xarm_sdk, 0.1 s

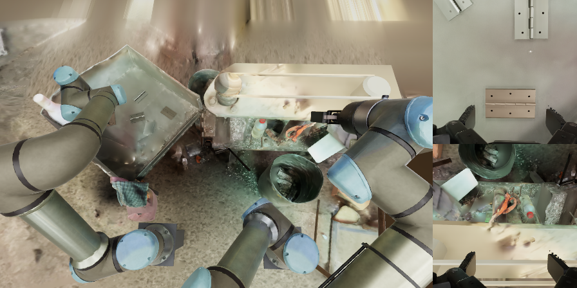R 375 -311 907, 49 1 -87, -1 100 0, 88. L 572 563 513, 0 0 -100, -96 -28 0, 88. Camera 77 0 1461, 35 2 -94, 2 -100 -1
right.set_servo_cartesian([374.9, -310.6, 906.9, 179.9, 29.6, -179.5])
right.set_gripper_position(850)
left.set_servo_cartesian([572.0, 563.0, 512.7, -179.9, -0.2, -73.8])
left.set_gripper_position(850)

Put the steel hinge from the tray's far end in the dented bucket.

left.set_servo_cartesian([572.1, 563.3, 510.4, -180.0, -0.3, -73.6])
